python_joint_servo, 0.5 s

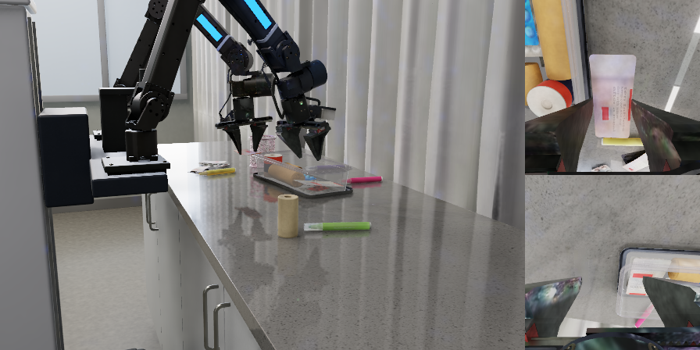R joints 11 111 64 -25 1 -1, 393 -185 114, 31 1 -95, -17 98 -5, 74. L joints -31 119 72 -40 -3 -129, 326 64 95, 8 1 -100, -99 -13 -8, 43. Camera -118 -1252 311, 34 92 -20, 94 -35 0
right.servo_j([0.186, 1.942, 1.121, -0.434, 0.024, -0.015])
right.gripper.move(0.074)
left.servo_j([-0.540, 2.080, 1.260, -0.703, -0.056, -2.243])
left.gripper.move(0.043)

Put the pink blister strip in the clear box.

right.servo_j([0.041, 1.750, 0.789, -0.111, -0.099, -0.176])
left.servo_j([-0.532, 2.235, 1.561, -0.828, -0.074, -2.233])
left.gripper.move(0.027)
